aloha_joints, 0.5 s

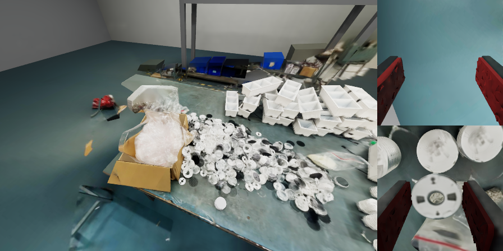R joints 52 -10 143 92 -94 69 -60, 432 -713 135, 0 0 -100, 80 -60 0, 33. L joints -94 1 54 -136 -54 121 -47, 504 724 290, 7 73 -68, 25 -67 -70, 46. Base. Camera 390 -1 600, 69 0 -72, 0 -100 0
[-1.636, 0.019, 0.943, -2.375, -0.950, 2.120, -0.820, 0.54, 0.900, -0.180, 2.488, 1.600, -1.641, 1.212, -1.044, 0.38, 0.000, 0.000, 0.000]

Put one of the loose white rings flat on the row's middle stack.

[-1.636, 0.019, 0.943, -2.375, -0.950, 2.120, -0.820, 0.52, 0.823, -0.132, 2.384, 1.600, -1.623, 1.024, -1.003, 0.33, 0.000, 0.000, 0.001]
